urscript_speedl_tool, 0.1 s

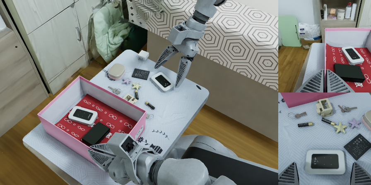R 112 749 690, -40 87 -29, -59 0 81, 113. L -128 686 338, -72 52 46, 54 0 84, 4. Camera 787, 0 78 63, 100 0 0

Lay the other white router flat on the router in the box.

speedl(in_tool([0.002, 0.000, 0.033, 0.00, 0.00, 0.00]), a=5) # right
rq_move(12) # right
speedl(in_tool([0.000, 0.000, 0.000, 0.00, 0.00, 0.00]), a=5) # left
rq_move(255) # left
